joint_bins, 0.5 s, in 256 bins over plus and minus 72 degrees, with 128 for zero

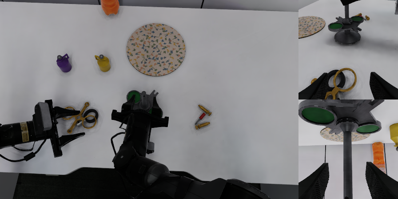R joints 65 118 -67 -80 55 -53, 341 -3 129, 84 -8 -53, 10 100 0, 50. L joints 18 117 -33 92 -66 -8, 285 188 68, 29 -86 -42, -95 -31 -2, 60. Camera 104 -28 872, 31 1 -95, 4 -100 0

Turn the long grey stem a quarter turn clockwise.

123 128 107 171 129 115 129 128 128 128 128 128 128 155
